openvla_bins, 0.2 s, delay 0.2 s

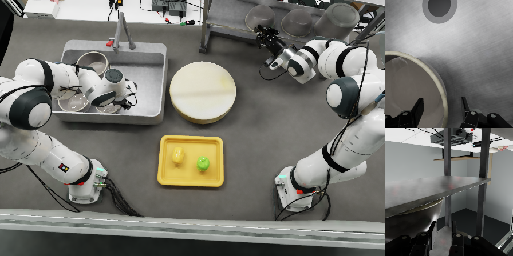R 327 -495 1163, -64 -75 18, -77 59 -24, 26. L -398 -120 1284, -21 27 94, 91 42 8, 59. Camera 1220, 1 -35 -94

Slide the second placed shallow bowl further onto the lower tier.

129 123 130 128 128 128 75 128 128 128 128 128 128 166
